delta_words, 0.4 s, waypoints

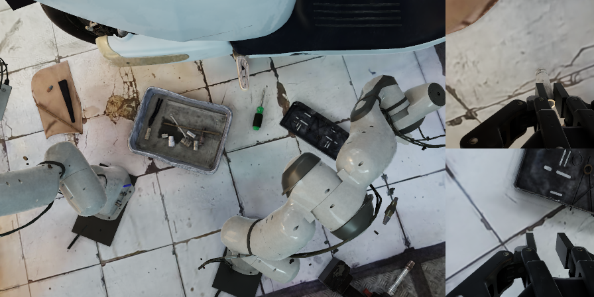R 505 1203 283, -18 98 3, -94 -18 28, 30. L -940 1234 352, -23 97 8, -22 2 -97, 16. Camera 1338, -3 99 14, 100 3 0

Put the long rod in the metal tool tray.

R right 0 tipaway 0 open 1 L right 8 up 3 near 11 tipnear 2 cw 1 close 16
